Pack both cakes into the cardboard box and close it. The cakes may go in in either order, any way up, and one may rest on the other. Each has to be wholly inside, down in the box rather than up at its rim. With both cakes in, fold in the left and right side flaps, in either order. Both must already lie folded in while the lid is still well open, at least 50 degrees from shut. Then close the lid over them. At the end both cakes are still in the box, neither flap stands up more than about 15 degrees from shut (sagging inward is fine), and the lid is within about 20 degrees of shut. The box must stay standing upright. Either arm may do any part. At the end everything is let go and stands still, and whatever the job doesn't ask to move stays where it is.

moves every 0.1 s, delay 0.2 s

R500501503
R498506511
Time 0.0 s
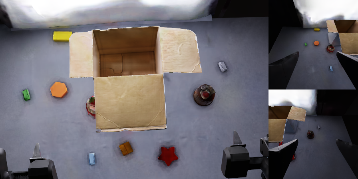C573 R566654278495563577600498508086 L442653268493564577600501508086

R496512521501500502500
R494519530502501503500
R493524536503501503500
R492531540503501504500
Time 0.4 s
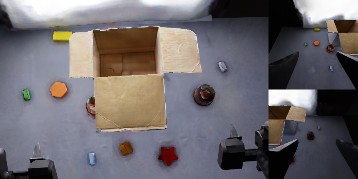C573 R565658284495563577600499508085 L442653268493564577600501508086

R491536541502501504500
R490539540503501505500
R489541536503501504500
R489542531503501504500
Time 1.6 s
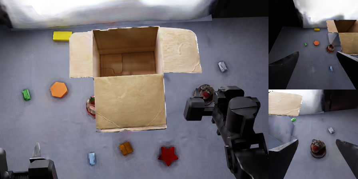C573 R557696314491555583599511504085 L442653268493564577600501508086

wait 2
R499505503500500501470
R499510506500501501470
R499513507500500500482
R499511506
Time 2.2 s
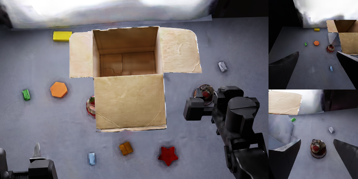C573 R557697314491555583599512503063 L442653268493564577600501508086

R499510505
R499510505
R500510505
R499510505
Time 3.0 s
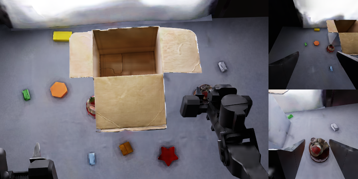C573 R556706318491556583599512503054 L442653268493564577600501508086

R500501501500500500460
R500502500499500500473
R500502500499500500475
R500503499499500500477
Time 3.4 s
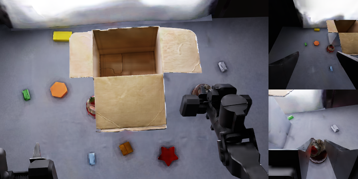C573 R556705318490554583599512504024 L442653268493564577600501508086

R500496499500500500477
R500491499500500500477
R500487499
R500483500
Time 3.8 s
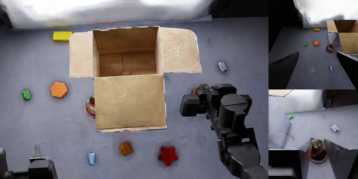C573 R556705318490555583599512504023 L442653268493564577600501508086

R500484500
R500491500
R500497500
hold
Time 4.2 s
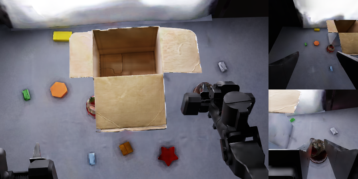C573 R556700318490555583599512504023 L442653268493564577600501508086

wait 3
R498490499
R495469495502500502490
R491439489505499504490
R487417478507498505490
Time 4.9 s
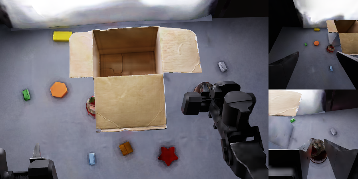C573 R555697318490555583599512503023 L442653268493564577600501508086

R487407466507498506490
R489407455507498507490
R493418451506498507490
R495436453505498505490
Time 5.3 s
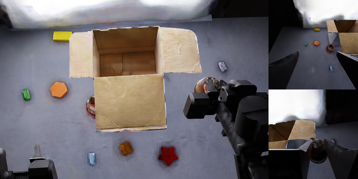C573 R551664308485546587598519506023 L442653268493564577600501508086

R498462469503499503490
R499486487
R499498497
hold
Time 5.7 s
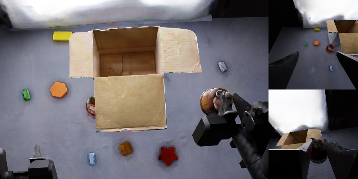C573 R550642294481540590596525509023 L442653268493564577600501508086

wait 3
R499500503
R493499510500499499490
R484499521499497499490
R475499530498496499490
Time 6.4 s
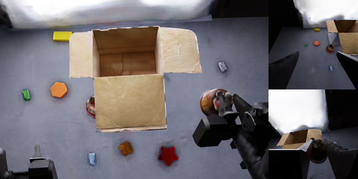C573 R549642294481540590596525510023 L442653268493564577600501508086

R466502538498494499490
R459507543498493498490
R452514545497493497490
R447521546497493497490
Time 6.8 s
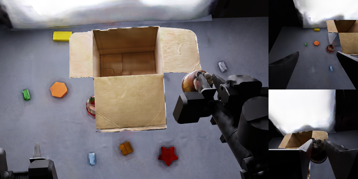C573 R538643307476543587596524515023 L442653268493564577600501508086

R443527544497493497490
R441533540497492497490
R442538534497493497490
R445539526498493498490
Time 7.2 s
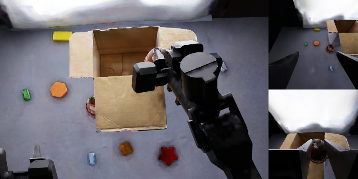C573 R516653325469548582595521523023 L442653268493564577600501508086

R451538520498494498490
R460534514498495498490
R470526509499496498490
R482516505
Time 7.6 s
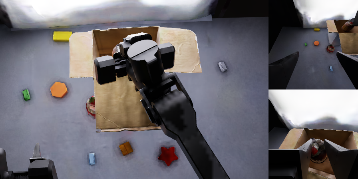C573 R494670334463552577593519532023 L442653268493564577600501508086

R493505502
hold
hold
hold
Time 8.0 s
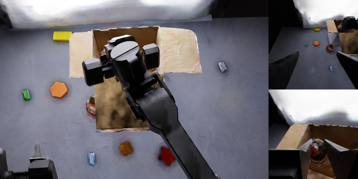C573 R488676335462554576592517534023 L442653268493564577600501508086

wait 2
R500504503499500502490
R499509506499499503490
R499512508500499504490
R498511506
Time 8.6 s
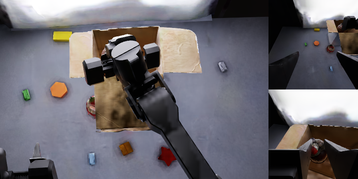C573 R488676336462553576592518534023 L442653268493564577600501508086

R499511506499500503490
R498511507499499503490
R498512508499499504490
R499511507499499503490
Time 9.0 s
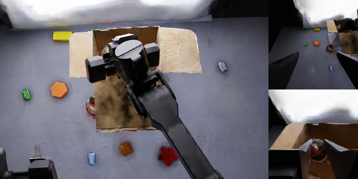C573 R488681339459552575591523534023 L442653268493564577600501508086

R499511507499500503490
R499511507499500503490
R499512508500499504490
R499510506500499503490
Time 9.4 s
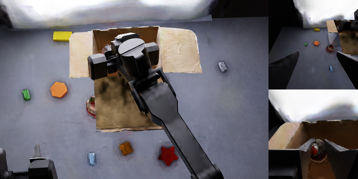C573 R488685342457551574590527534023 L442653268493564577600501508086

R499506503499499501520
R500504502499500500520
R500502501500500500519
hold
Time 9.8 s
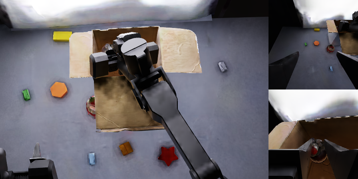C573 R487688344454550574589530534033 L442653268493564577600501508086

R499502500
R499502500
R499498497
R500491494499500499500
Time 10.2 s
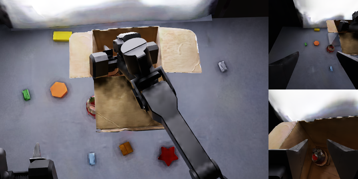C573 R487688344454549574589530534042 L442653268493564577600501508086

R500488492
R500487492500500498500
R500489493
R500491493500500498540
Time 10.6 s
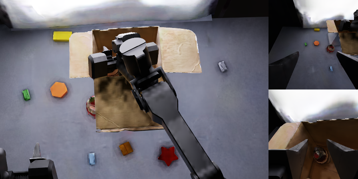C573 R487685342455550574589530534042 L442653268493564577600501508086

R500489492500500499540
R500487492500500499530
R500487492500500498509
R500489493
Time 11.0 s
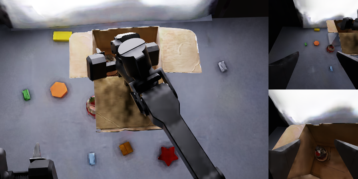C573 R487680339456551574590528534081 L442653268493564577600501508086

R501494497
hold
hold
R499502499
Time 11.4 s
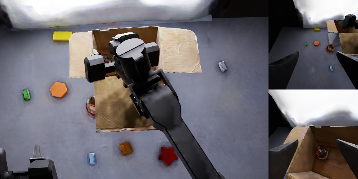C573 R487676337457551574590526534086 L442653268493564577600501508086

R499502499
hold
hold
hold
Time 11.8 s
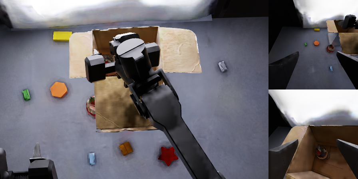C573 R487677337457552574590526534086 L442653268493564577600501508086

R504497500
R516492499501501498500
R532486497501502496500
R549480494502504495500
R560475488502504494500
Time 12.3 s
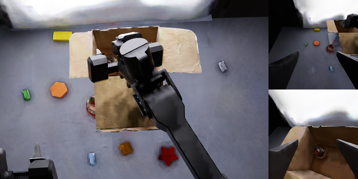C573 R491675337458552575591525534086 L442653268493564577600501508086

R568477481501504493500
R572477474501505492500
R574481466501505492500
R570486460501505492500
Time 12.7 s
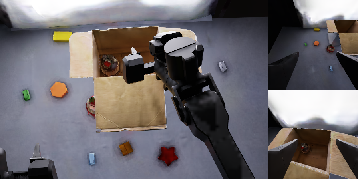C573 R516664332467553578594516529086 L442653268493564577600501508086

R565492457501505492500
R558497457501505492500
R548500458500504493500
R538502463500503494500
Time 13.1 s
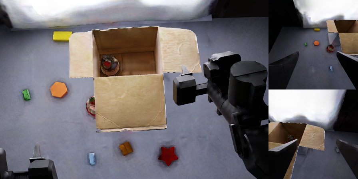C573 R544658316478554581597505523086 L442653268493564577600501508086

R527503471500502496500
R515503483
R506502494
R501501499
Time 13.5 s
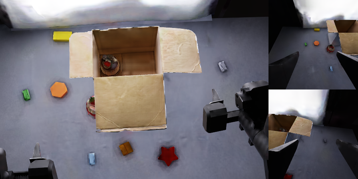C573 R558657303485555582598498520086 L442653268493564577600501508086

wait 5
L500501502
L502506508501501500500
L504512516501503500500
L506520523501505500500
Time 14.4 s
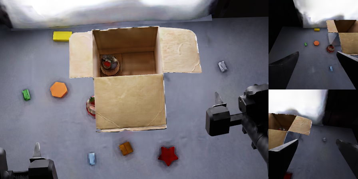C573 R558658302485555582598498520086 L442653269493563577600501508086

L508526528502506499500
L509532530502506499500
L510536531503507500500
L511541530503508500500
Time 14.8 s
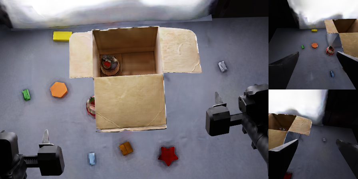C573 R558657302485555582598498520086 L444662278498562579600500502086

L513544527503509500500
L513545523503509499500
L514546519504509499500
L513544513504508500500
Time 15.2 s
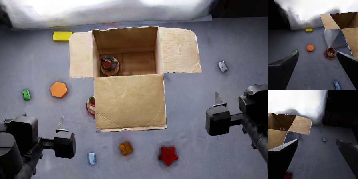C573 R558657302485555582598498520086 L448678289507558581600500491086

L513542507504508500500
L512539503503508500500
L511535500503507500500
L510529497503506500500
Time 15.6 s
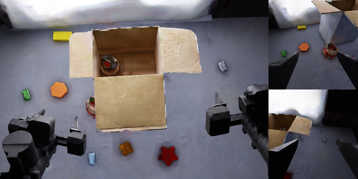C573 R558657302485555582598498520086 L453695294517554582598499480086

L508523496503505500500
L506516496502504500500
L503510498
L501504499
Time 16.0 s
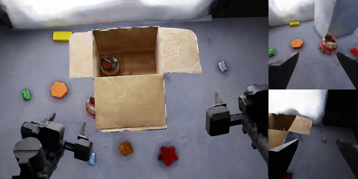C573 R558658302485555582598498520086 L457706292524551583596500472086

hold
hold
hold
hold
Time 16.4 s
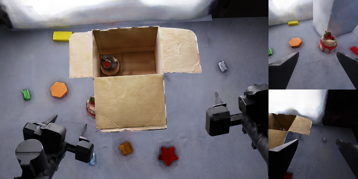C573 R558658302485555582598498520086 L457708292525550583596500471086

L506502502500502499500
L511503505501503498500
L514503507502503497500
L512501507503502497500
L512501508502502497500
L513502508502502497500
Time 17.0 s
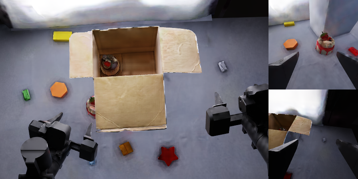C573 R558657302485555582598498520086 L461709294529548583595498468086

L513502508502502497500
L512502507502502497500
L512502508502502498500
L512502509502502498500
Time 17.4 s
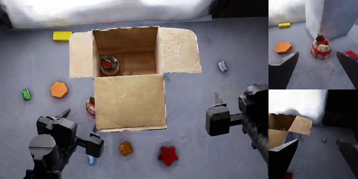C573 R558657302485555582598498520086 L466710297533545583594496466086

L513501510502502498500
L510501509502502498500
L509501510501501499486
L508502512500500499486
